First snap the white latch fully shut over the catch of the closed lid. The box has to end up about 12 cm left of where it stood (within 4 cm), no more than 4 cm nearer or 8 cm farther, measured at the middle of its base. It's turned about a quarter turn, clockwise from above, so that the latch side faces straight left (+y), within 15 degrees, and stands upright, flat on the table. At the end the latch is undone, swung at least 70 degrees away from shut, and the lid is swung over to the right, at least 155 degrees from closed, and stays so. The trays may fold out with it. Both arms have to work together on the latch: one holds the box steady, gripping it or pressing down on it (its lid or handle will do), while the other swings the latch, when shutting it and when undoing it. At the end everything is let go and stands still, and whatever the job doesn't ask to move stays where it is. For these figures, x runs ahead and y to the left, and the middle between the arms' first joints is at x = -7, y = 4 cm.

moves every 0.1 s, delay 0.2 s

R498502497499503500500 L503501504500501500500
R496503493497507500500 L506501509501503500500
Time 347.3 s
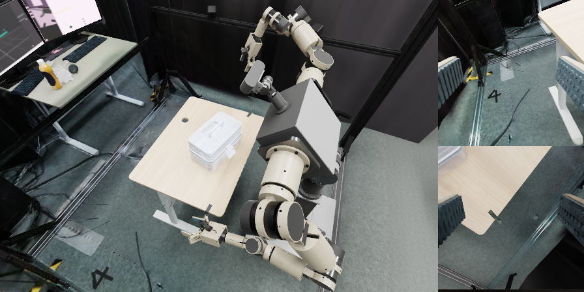C552 R538691544472595512472480594076e597648573 L468757338413535535546530583077e596721283

R493506486494513500500 L510503517502506499500
R491508481492518500500 L515504523503507498500
R489511477491523499500e487493491 L519505530503509498500
R486513473489527499500e485493490 L521506534504511498500
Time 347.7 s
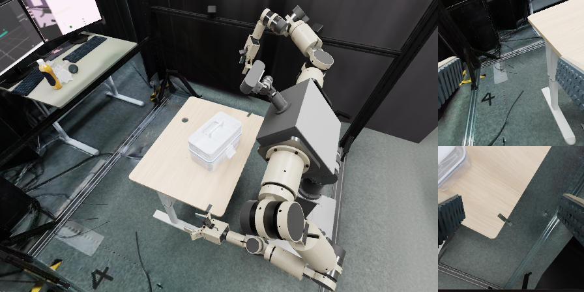C552 R535694538475596509491488599076e593647571 L472758345417535543553527580077e596720283

R486512473489527500500 L522506535504511498500
R486512472489526500500 L522506535504511498500
R486512472489526500500 L522505535504511498500
R486513472489527499500 L522506535504511498500
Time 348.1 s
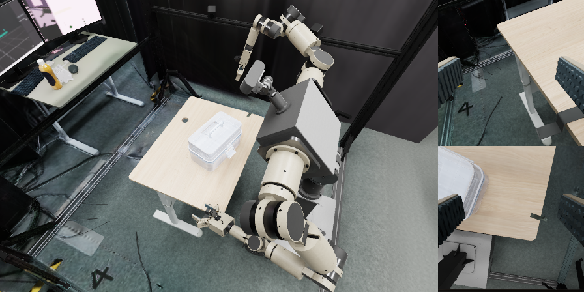C552 R530699528478597503528503596076e587646568 L481760359425534557566522572077e595721282

R486513472489527499500 L522506535504511498500
R486512472489527500500 L522505535504511498500
R487513473489527500500 L522505535504511499500
R487513473489526499500 L522505535504511499500
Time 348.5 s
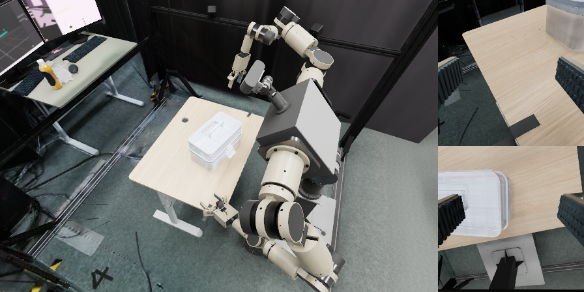C552 R523705513478597494569520569076e579648563 L492763378440531573579514559077e589724280

R486512472489526499500 L522505535504511498500
R486513472489527500500e491501492 L521505535504511498500
R486513473489527500500e491501492 L521505535504511498500
R486512474489527499500 L522505535504511498500
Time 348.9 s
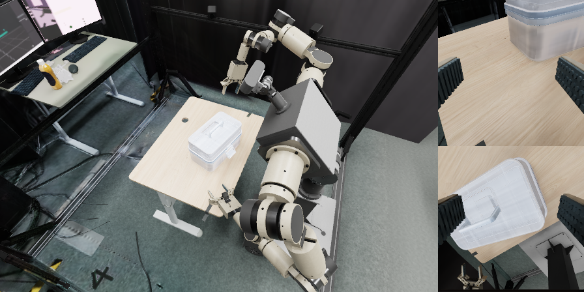C552 R516711500475596487591528530076e574650559 L502765394454528584589509545077e581730281

R486513472489526499500 L522505535504512499500
R486513472489526500500 L521505535504511499500
R487513472489526500500 L522506535504511498500
R486513473489527499500 L522505535504511498500
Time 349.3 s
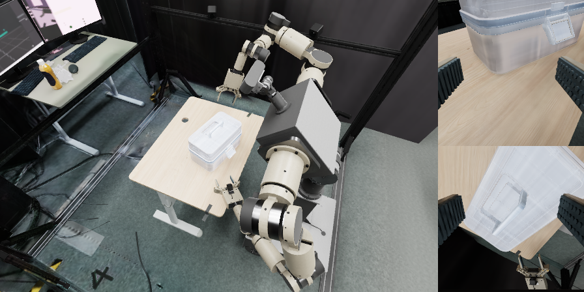C552 R510716488468593482594529484076e569653554 L511768410471523593596505529077e572736285

R488511476490523499500 L518504531503509499500
R490510479492519500500 L516503527503508499500
R493507485494514500500 L511502518502506499500
R497505490496509500500 L506501511501504499500
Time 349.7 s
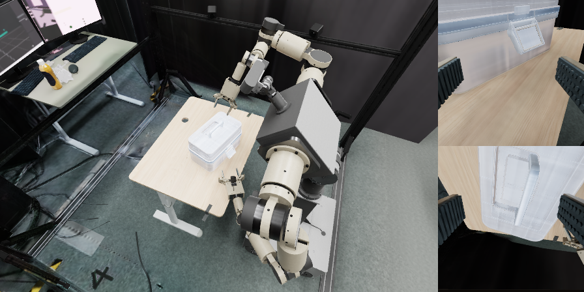C552 R504721477462591481581523447076e564656549 L520770424486519597599501514077e565741291

R498502496498504500500e498497496 L503500505
Re500495499
Le504500503
Le504500503
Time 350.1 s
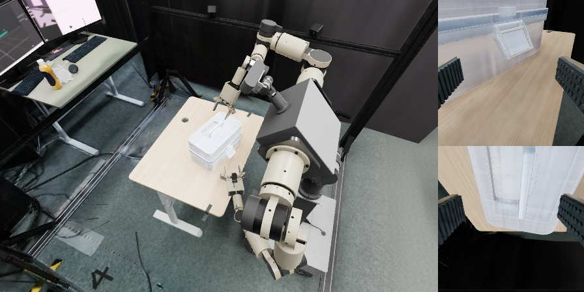C552 R504722474461590480577521440076e562657547 L522770427490518598599500511077e562743294

hold
hold
hold
hold
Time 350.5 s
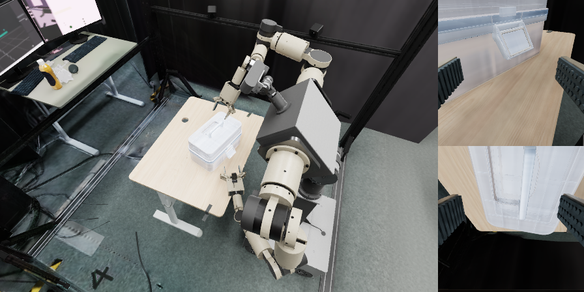C552 R504722475461590480577521440076e562657547 L522770427490518598599500511077e563743294

hold
hold
hold
R499508496500500500482 L499503502499500500478
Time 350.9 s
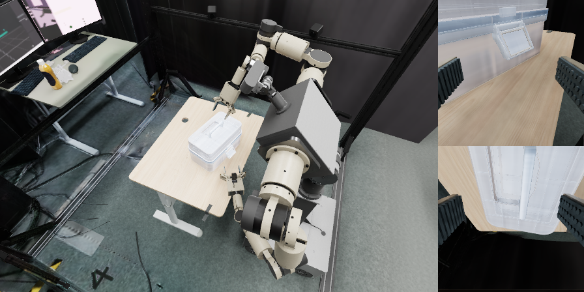C552 R503722475461590480577521440076e562657547 L522770427490518598599500511077e563743295

R499515493500501500482 L499505503498500500478
R498524489500501499475 L499507505496500500464
R497531485500501499486 L499509506494500500477
R496528488500501499488 L499509506494501500467
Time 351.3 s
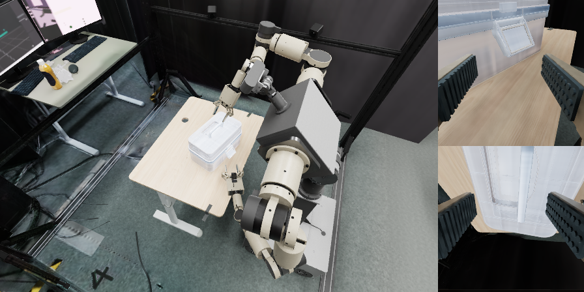C552 R503728472461590481577521439055e560660545 L521773428489522597599500511048e558744294

R494524492500500499495 L498509506494501500478
R495518495500500500489 L498509507494501500473
R496513497500500501491 L499510507495501500484
R499507498504500504473 L497509512497501501494e464497512
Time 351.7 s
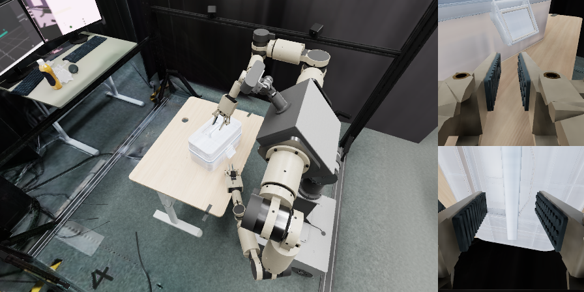C552 R500738468461590481576520439042e557666541 L521776431490530595599499511011e544744293

R503503498507500508478 L497507518498501501500e479500519
R504502496508500510472 L497507521
R504502496508500510484 L498507522
R503501496505500506488 L497506523
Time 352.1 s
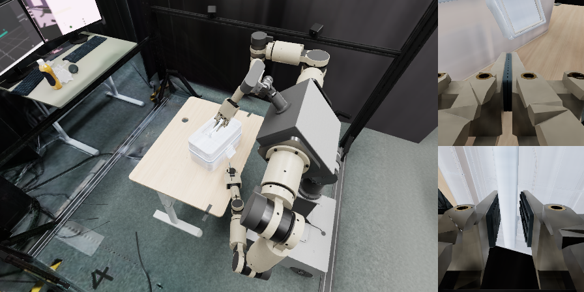C552 R500740467451586489573534441013e555668537 L519781438491534593600500509000e530744300

R502501498503500503488 L497506523
R501501499501500501488 L498504518
L498504513
L499501507
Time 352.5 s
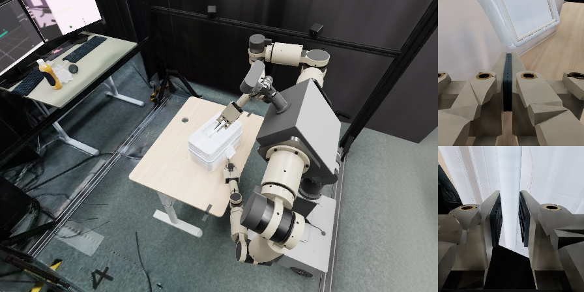C552 R501741466445583494571542443013e554668533 L518784446491534593600500510000e533746308

hold
hold
hold
L503496497
